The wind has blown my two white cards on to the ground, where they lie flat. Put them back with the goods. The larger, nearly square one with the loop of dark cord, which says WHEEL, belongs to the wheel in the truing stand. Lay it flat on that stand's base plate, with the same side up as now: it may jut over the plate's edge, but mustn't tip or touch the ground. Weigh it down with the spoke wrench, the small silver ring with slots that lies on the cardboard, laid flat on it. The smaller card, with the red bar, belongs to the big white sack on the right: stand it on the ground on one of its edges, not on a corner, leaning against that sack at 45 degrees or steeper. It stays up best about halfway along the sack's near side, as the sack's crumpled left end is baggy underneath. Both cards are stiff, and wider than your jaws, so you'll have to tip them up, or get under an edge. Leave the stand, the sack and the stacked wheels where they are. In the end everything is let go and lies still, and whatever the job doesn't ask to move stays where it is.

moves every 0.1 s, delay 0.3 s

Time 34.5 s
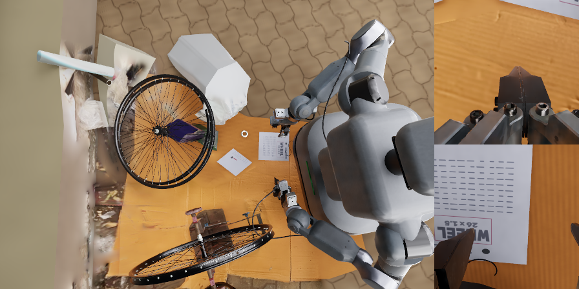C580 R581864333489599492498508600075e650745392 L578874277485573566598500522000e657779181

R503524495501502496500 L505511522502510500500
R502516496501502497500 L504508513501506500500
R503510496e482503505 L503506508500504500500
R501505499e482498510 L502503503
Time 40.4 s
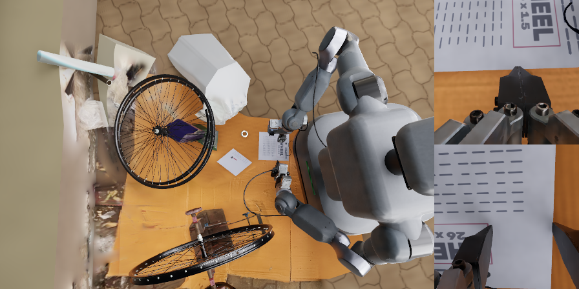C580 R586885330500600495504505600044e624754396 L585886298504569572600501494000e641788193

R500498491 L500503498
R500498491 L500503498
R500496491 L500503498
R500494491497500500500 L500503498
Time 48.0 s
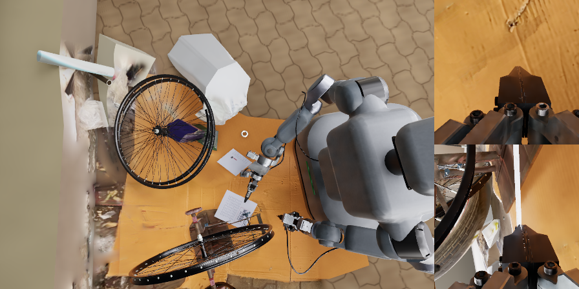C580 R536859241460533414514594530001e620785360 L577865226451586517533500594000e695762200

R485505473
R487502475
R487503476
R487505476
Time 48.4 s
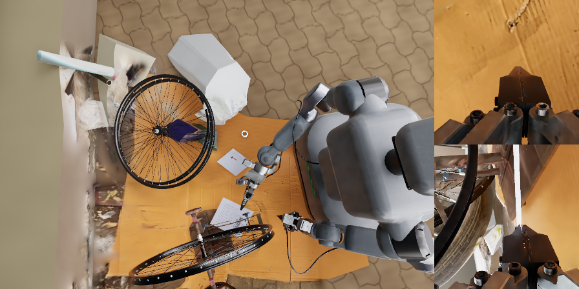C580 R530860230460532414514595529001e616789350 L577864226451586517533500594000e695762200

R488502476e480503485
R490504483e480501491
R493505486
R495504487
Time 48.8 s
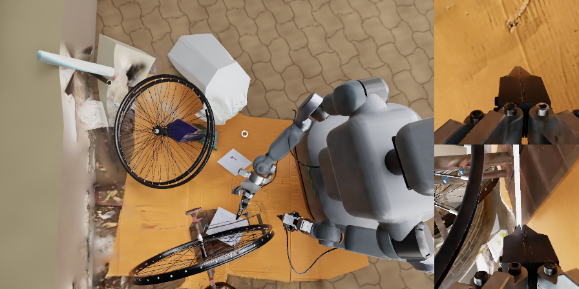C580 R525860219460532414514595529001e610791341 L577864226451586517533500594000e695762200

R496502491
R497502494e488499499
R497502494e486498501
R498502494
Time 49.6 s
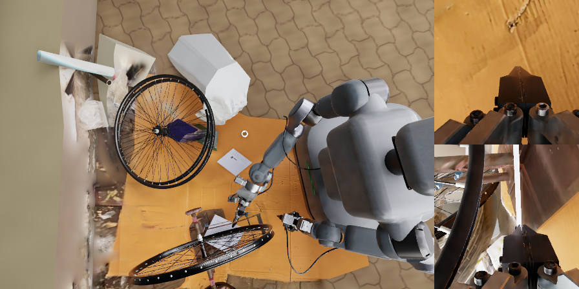C580 R521862211460533414514595529001e600791336 L577864226451586517533500594000e695762200

R499503500e489498504
hold
hold
hold
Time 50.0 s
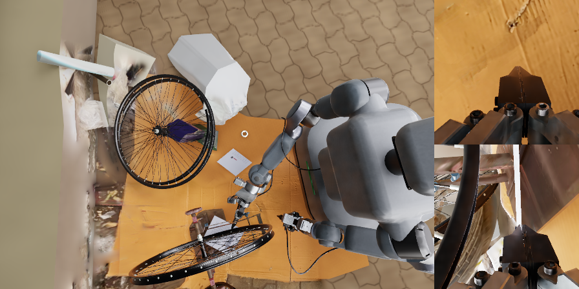C580 R520864210460532414514595529001e598791335 L577864226451586517533500594000e695762200

hold
R500504500500501500540
R501507500500500500540
R503509500501500500540
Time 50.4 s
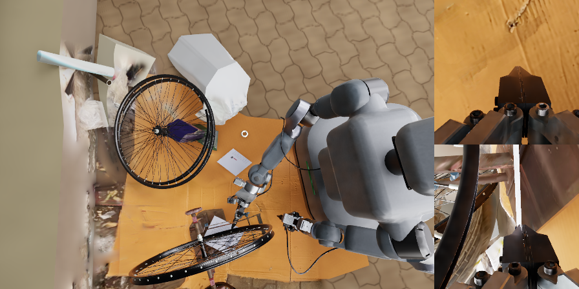C580 R520864210460532414514595529001e597791336 L577864226451586517533500594000e695762200

R502509501501500500527
R502509501501499499514e490498501
R502510501503497499506e486497503
R502509504504497500500
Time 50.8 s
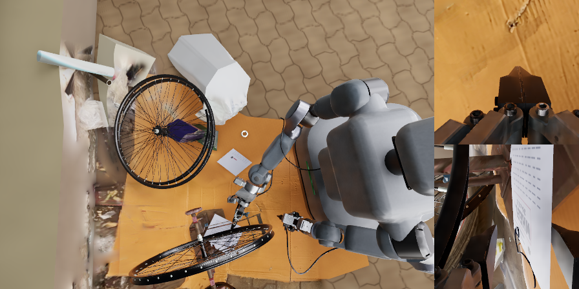C580 R520866211459533415514594530045e596791335 L577864226451586517533500594000e695762200

R503509505503497499500
R508507513
R510503521
R515496529504498503500
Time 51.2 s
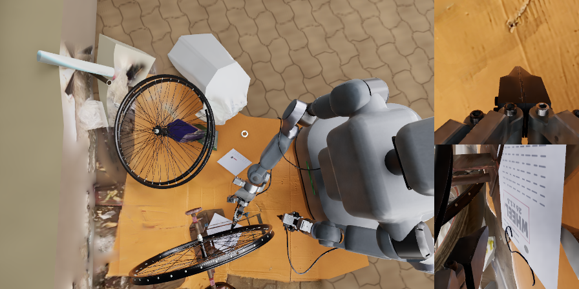C580 R520869211461536415514593533054e593790335 L577864226451586517533500594000e695762200

R517487530506497507500
R518480539506496510500
R523481548507495510500e513481556
R518489546509494512500
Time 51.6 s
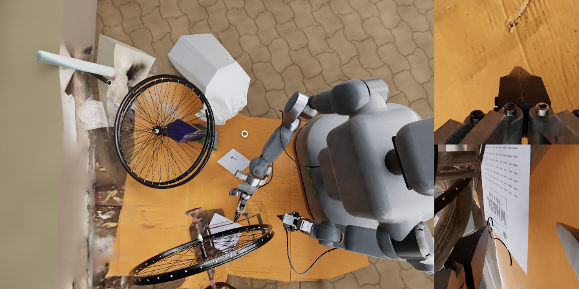C580 R525871222463540416511591539054e596788346 L577864226451586517533500594000e695762200

R513494535510492514500
R510499541511492514500
R510504555512493514500
R511506562513493515500e514476536
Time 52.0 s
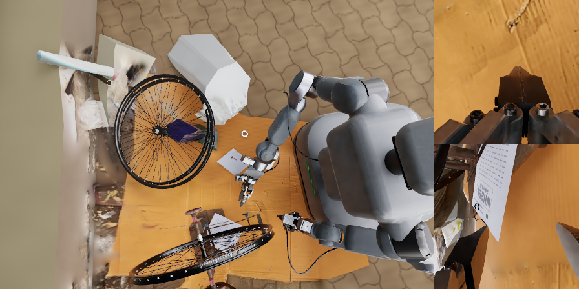C580 R531867241462544419492586551054e600781366 L577864226451586517533500594000e695762200

R512505560512493515500e516476532
R509504560512494514500
R507506562512493514500
R509506561512493514500
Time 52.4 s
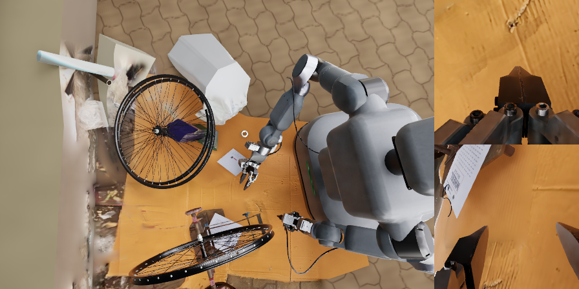C580 R534869261461550423471573562054e601774378 L577864226451586517533500594000e695762200

R511508562513493514500e513476522
R512509563513493514500e515478519
R508508564512494515500
R508509566513494515500
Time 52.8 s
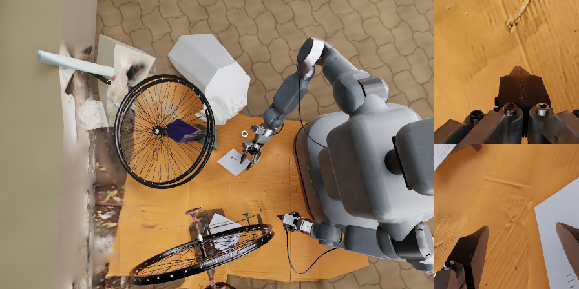C580 R537871290456554429448550570054e605761391 L577864226451586517533500594000e695762200

R509510566514494514500
R509509558512494512500
R508508549510495510500e513493505
R506507538507497508500e515498502
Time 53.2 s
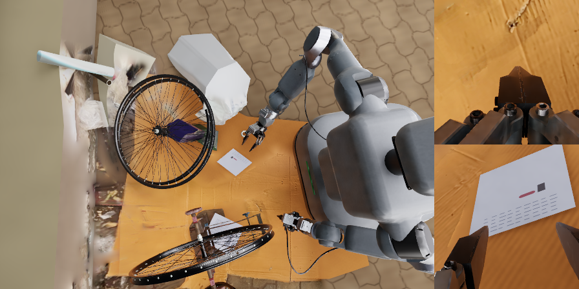C580 R540873312451556433434527570054e608754397 L577864226451586517533500594000e695762200

R503505531505499506500
R502503519504499504500
R501502512503499502500
R500500506
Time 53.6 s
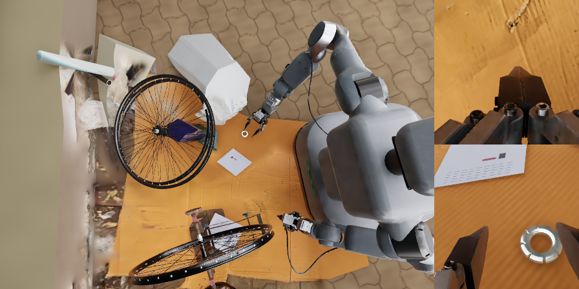C580 R543876333447557437426504567054e612750400 L577864226451586517533500594000e695762200

R499500503e506502499
Re507502499
hold
hold
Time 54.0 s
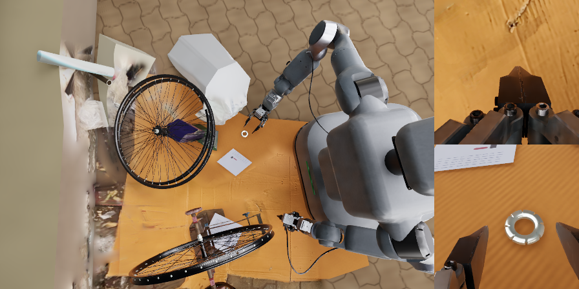C580 R544877337446558439425500566054e613749400 L577864226451586517533500594000e695762200

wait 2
R496506496
R493510493
R492509493
R494508495
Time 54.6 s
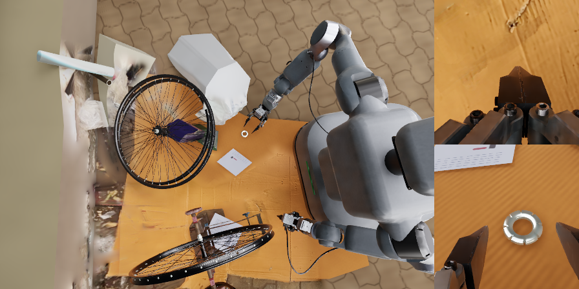C580 R544877337446558439425500566054e614750400 L577864226451586517533500594000e695762200

R496508496e507511492
R497506496e508510493
R497503500
R497503500
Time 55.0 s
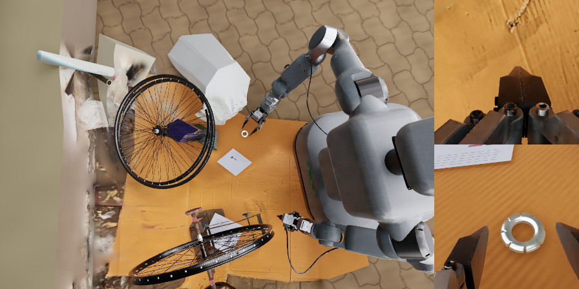C580 R541881335446558439425500566054e614754397 L577864226451586517533500594000e695762200

R497504499
R497503498
R498504499
R499505498e507508493
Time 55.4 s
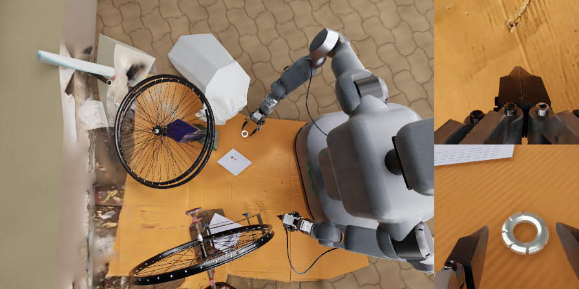C580 R540883334446558439425500567054e616757395 L577864226451586517533500594000e695762200

R499503498e507507495
R498501501
R499500502
hold
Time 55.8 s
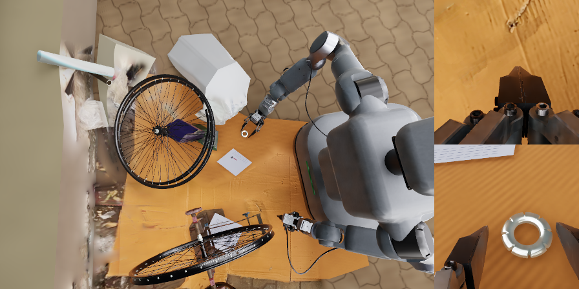C580 R540884333446558439425500566054e617759393 L577864226451586517533500594000e695762200

hold
hold
R500500500500499501472
R500500500500499501472
R499500500500500500480
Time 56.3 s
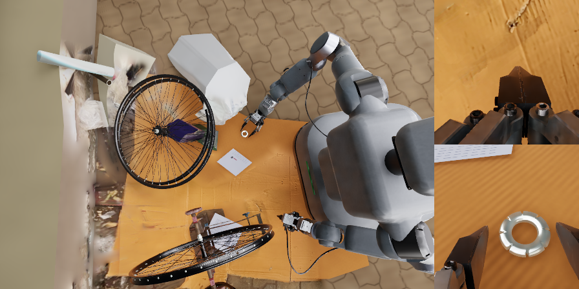C580 R540884333446558439425500567054e617760393 L577864226451586517533500594000e695762200

R499499500500500500491
R499499500500500500491
R499500500500500500491
R498479494
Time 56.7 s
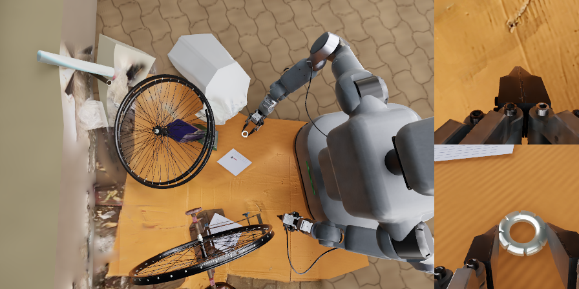C580 R540884333446557439425500566036e617759393 L577864226451586517533500594000e695762200

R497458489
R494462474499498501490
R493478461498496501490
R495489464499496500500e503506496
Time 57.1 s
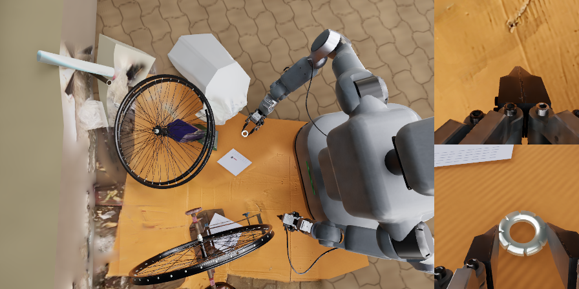C580 R540883333446558439425500566036e617757395 L577864226451586517533500594000e695762200

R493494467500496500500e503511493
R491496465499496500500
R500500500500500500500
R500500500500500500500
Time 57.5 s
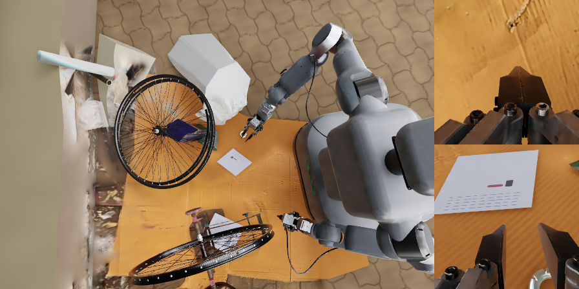C580 R537872321448558437422499563026e617753398 L577864226451586517533500594000e695762200

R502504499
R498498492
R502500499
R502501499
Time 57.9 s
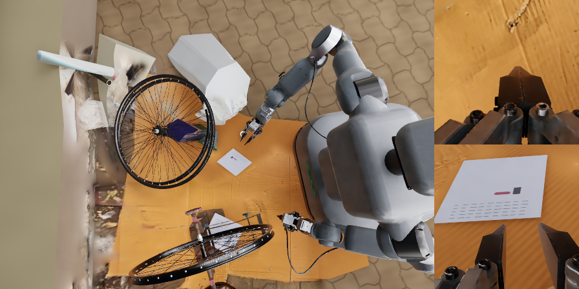C580 R535872317450558436421499562026e617755397 L577864226451586517533500594000e695762200

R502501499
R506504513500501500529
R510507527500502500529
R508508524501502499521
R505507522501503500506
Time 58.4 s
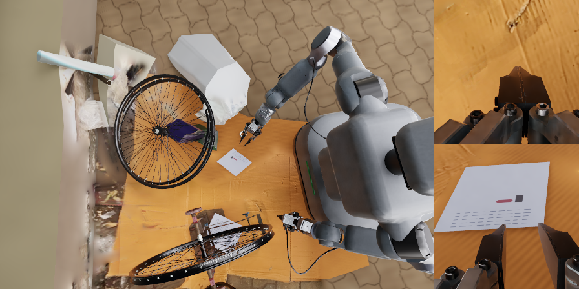C580 R535871316449558436421499562026e617755396 L577864226451586517533500594000e695762200

R504505521499503500500
R507508524500503499500
R503505516
R502505512e507503497
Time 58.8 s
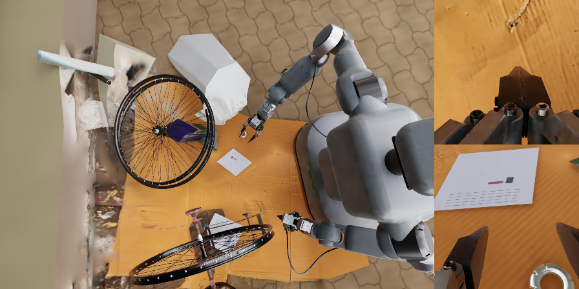C580 R538873325448557437423500564055e619754397 L577864226451586517533500594000e695762200

R501506511e507505496
R501507512
R501505510
R500504508
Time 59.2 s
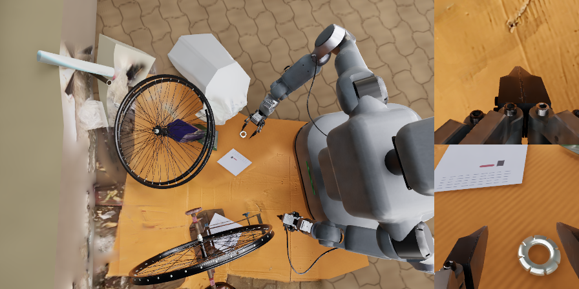C580 R540876330447557438424500565055e620754397 L577864226451586517533500594000e695762200

R499504507
R499504507
R500503507
R500503506e507505496
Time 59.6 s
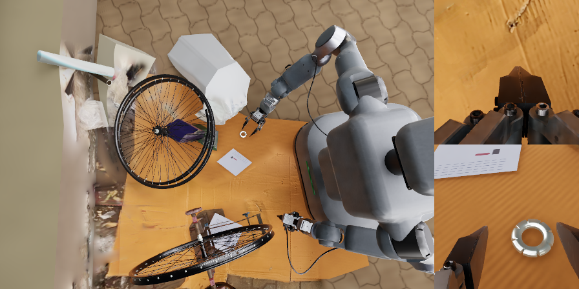C580 R541878333447558438424500565055e621755396 L577864226451586517533500594000e695762200

R499502503e507504496
R499501503
R499501502
hold
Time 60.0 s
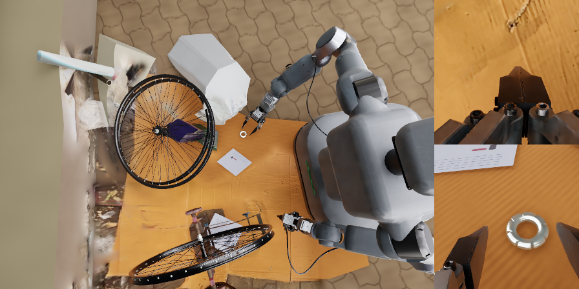C580 R541879335447557438424500565055e622756395 L577864226451586517533500594000e695762200

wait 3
R498502500
R497503498
R496504498
R498503498
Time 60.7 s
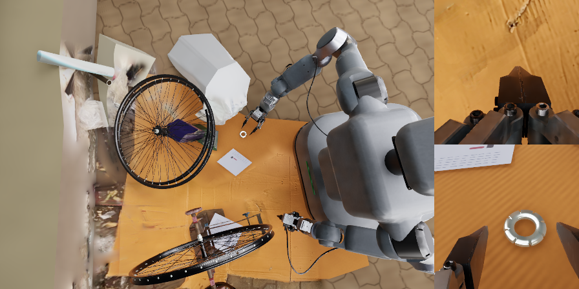C580 R541879336447558438424500565055e623756395 L577864226451586517533500594000e695762200

R498503498500501500500
R498504497e505507494
R498505497e504508493
R497503500
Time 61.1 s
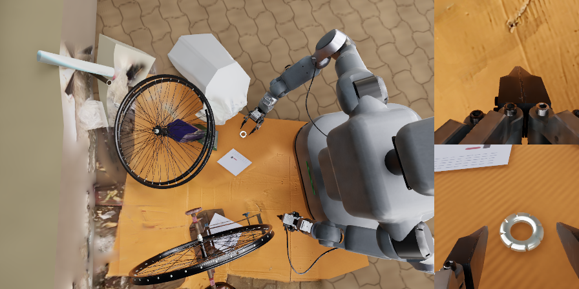C580 R539880335446557438425500566055e622758393 L577864226451586517533500594000e695762200

R497503500
R496503498
R496504497
R498503498
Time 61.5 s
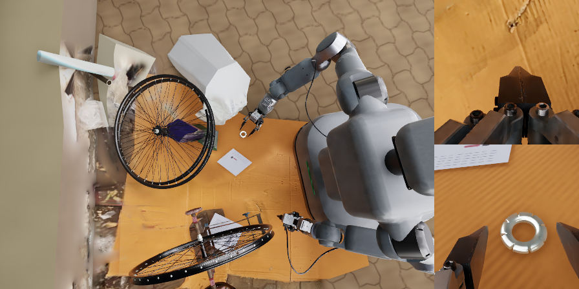C580 R538882334446558439425500566055e623760392 L577864226451586517533500594000e695762200

R500504499
R501505499e504507494
R501505499e505507493
R499504501
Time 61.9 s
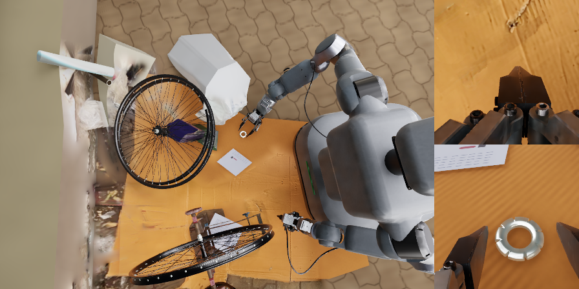C580 R537883333446557439425500566055e623762390 L577864226451586517533500594000e695762200

R500503502
R499502500
hold
R500501500
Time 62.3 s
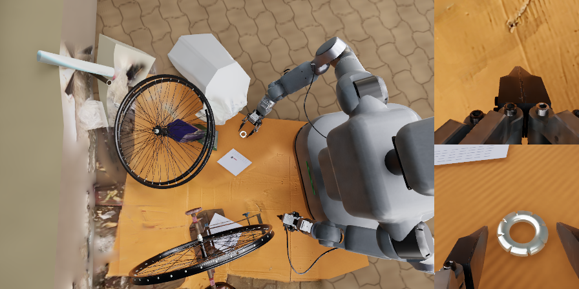C580 R537885333446558439425500566055e624764389 L577864226451586517533500594000e695762200

R500502500
R500502499
R500502499
R501503500
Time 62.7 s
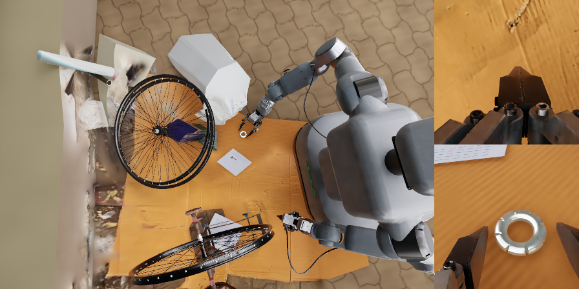C580 R537885333446558439425500566055e624764388 L577864226451586517533500594000e695762200

R502503500e505504495
R500500500
R500500500500500500500
hold
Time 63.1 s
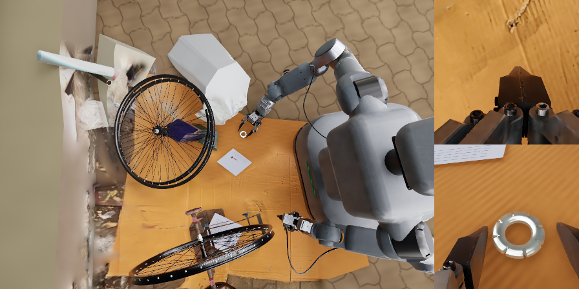C580 R536885333446557438425500566055e623765387 L577864226451586517533500594000e695762200

hold
hold
hold
R500501500500500500471
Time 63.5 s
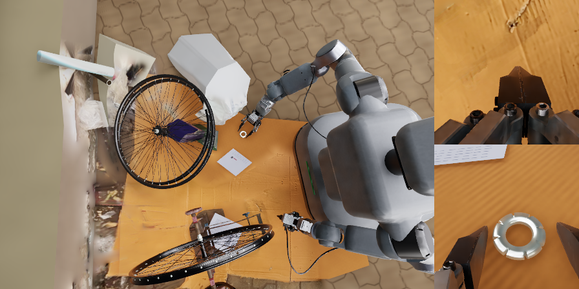C580 R536885333446557438425500566055e624766387 L577864226451586517533500594000e695762200

R500500500500500500471
R501501501500500500479
R501501501500500500491
R501501501500500500491
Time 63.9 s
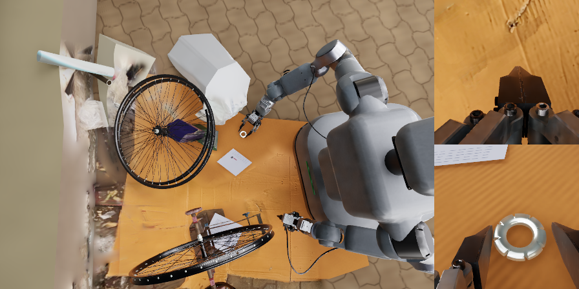C580 R536885333446557438425500566048e624766387 L577864226451586517533500594000e695762200

R501501501500500499491
hold
hold
hold
